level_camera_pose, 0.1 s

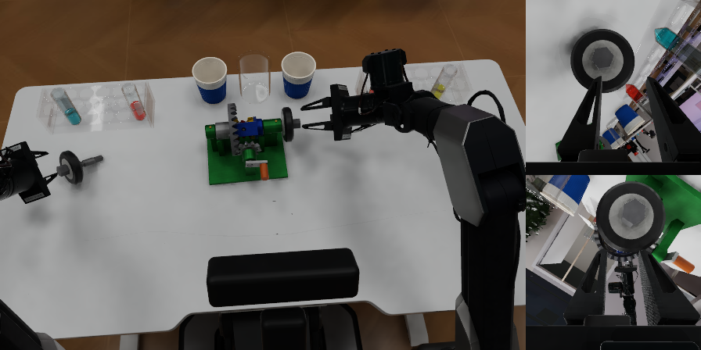R 84 703 508, -84 50 23, 9 53 -84, 28. L -433 727 413, 7 75 66, -33 -61 72, 37. Camera 819, -1 88 47, 100 1 0
R521676377416550523509553416028 L392682353507575566467439572037

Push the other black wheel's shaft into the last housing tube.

R520670375418551526512560421035 L389683355522583552447465577036
